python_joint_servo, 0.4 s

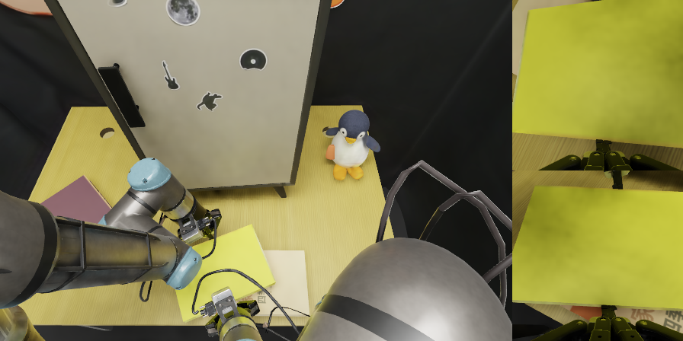R joints 144 -57 147 -204 -103 206, 189 70 82, 41 19 -89, 43 -90 0, 0. L joints 56 -68 139 -168 -107 -59, 374 133 91, -8 -30 -95, -42 88 -25, 0. Camera 79 -6 902, 53 2 -85, 1 -100 -1
right.servo_j([2.516, -0.999, 2.573, -3.565, -1.794, 3.599])
right.gripper.move(0.000)
left.servo_j([0.974, -1.178, 2.427, -2.935, -1.869, -1.029])
left.gripper.move(0.000)

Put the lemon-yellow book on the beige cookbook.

right.servo_j([2.529, -1.008, 2.604, -3.582, -1.837, 3.685])
left.servo_j([0.910, -1.162, 2.395, -2.908, -1.876, -1.017])
